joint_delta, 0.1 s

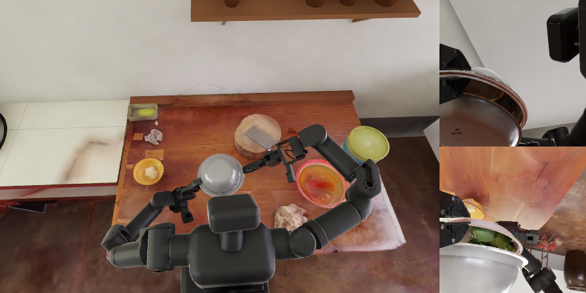R joints 84 -113 -85 -97 26 -70 6, 339 -93 414, -15 83 -53, -21 50 84, 7. L joints -7 48 -39 -101 -67 -37 78, 289 103 425, 12 -57 82, 24 -78 -58, 11. Camera -106 47 1472, 47 -3 -88, -4 -100 1

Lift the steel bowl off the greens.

R489488523520458489533493 L512503503488527492482489
